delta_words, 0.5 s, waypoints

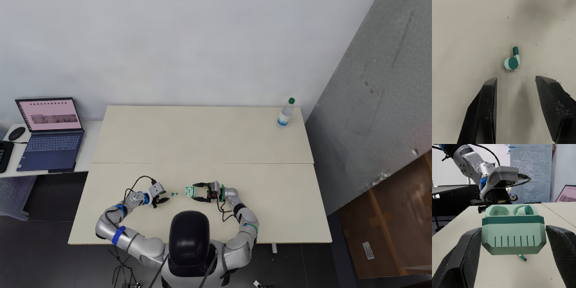R -75 1053 388, -99 -16 -1, -1 1 100, 53. L -215 1112 390, 66 66 36, 49 -1 -87, 32. Camera 1150, 2 85 52, 100 -2 0

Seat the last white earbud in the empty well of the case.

R right 0 tipaway 0 close 41 L left 3 down 7 away 1 tipaway 3 ccw 2 tipright 5 open 1
